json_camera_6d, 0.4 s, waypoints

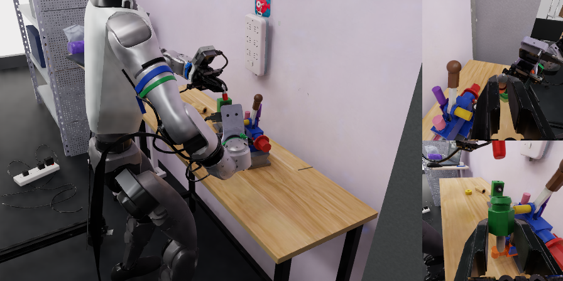R 47 -32 984, -7 -40 91, 99 -12 2, 26. L 30 -135 991, 65 47 -60, -75 26 -61, 9. Camera 585, 0 -88 -48
{"right": {"position": [0.047, -0.032, 0.984], "rotation": [-0.101, -0.907, -0.410, 0.992, -0.121, 0.024], "gripper": 0.026}, "left": {"position": [0.030, -0.135, 0.991], "rotation": [0.129, -0.846, -0.517, -0.753, 0.256, -0.607], "gripper": 0.009}}

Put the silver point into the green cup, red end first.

{"right": {"position": [0.047, -0.032, 0.984], "rotation": [-0.101, -0.907, -0.409, 0.992, -0.121, 0.025], "gripper": 0.000}, "left": {"position": [0.038, -0.099, 0.978], "rotation": [0.110, -0.792, -0.600, -0.899, 0.179, -0.400], "gripper": 0.000}}
